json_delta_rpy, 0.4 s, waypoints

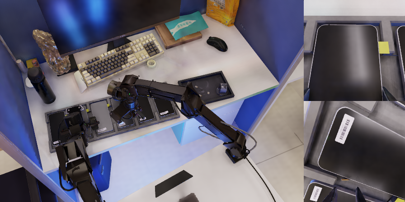R 380 5 42, 3 0 -100, 97 25 3, 21. L 462 231 16, 71 -14 -69, -20 -98 -1, 76. Camera -226 225 1209, 45 -24 -86, -48 -88 -1

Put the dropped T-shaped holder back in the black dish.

{"right": {"position": {"x": -1.8, "y": 2.0, "z": -16.3}, "rotation": {"roll": -0.2, "pitch": 0.5, "yaw": 2.4}, "grip": 0.25}, "left": {"rotation": {"roll": 0.1, "pitch": 0.0, "yaw": 0.0}, "grip": 0.70}}
